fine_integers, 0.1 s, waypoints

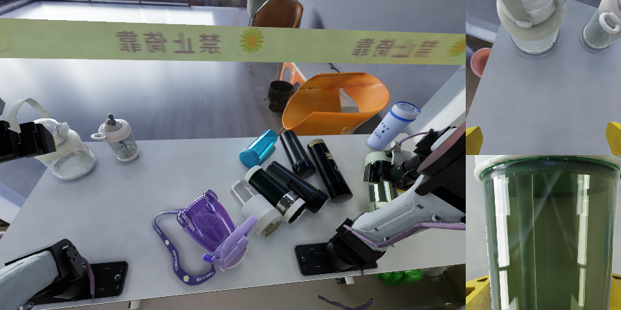R 186 -539 42, 27 -15 -95, -43 -90 2, 72. L 184 378 236, 46 17 -87, 35 -94 0, 93. Camera -95 -5 542, 64 -10 -76, -10 -99 5
18553,-53872,4178,29451,-6688,4587,7228,18444,37789,23625,-29117,-5219,-7589,9334

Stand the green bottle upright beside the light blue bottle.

18926,-54377,8867,29565,-6944,4628,3119,18531,37800,23595,-29132,-5219,-7506,9440
